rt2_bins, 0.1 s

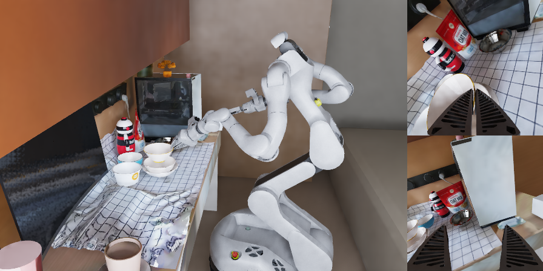R 343 -253 229, 93 3 -37, -8 -96 -28, 119. L 524 133 140, 74 -31 -60, -65 -55 -53, 5. Base. Camera -196 1767 850, 30 -89 -34, -95 -32 0

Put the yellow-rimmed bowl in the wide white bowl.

0 128 128 128 128 128 128 3 128 129 117 128 128 128 255 128 128 128
